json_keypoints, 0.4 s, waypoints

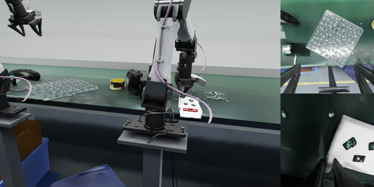R 344 -380 31, 8 1 -100, -92 -37 -8, 14. L 275 349 300, 46 -2 -89, -1 -100 2, 90. Camera -577 -409 337, 92 23 -32, 25 -97 0
{"right": {"points": [335.0, -381.6, 150.6, 360.2, -374.0, 32.3, 328.7, -386.7, 29.6]}, "left": {"points": [219.9, 351.9, 407.1, 274.0, 294.7, 301.3, 275.3, 404.2, 299.5]}}

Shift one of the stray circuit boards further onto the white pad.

{"right": {"points": [332.7, -382.5, 141.5, 350.8, -375.7, 22.2, 324.8, -386.6, 21.0]}}
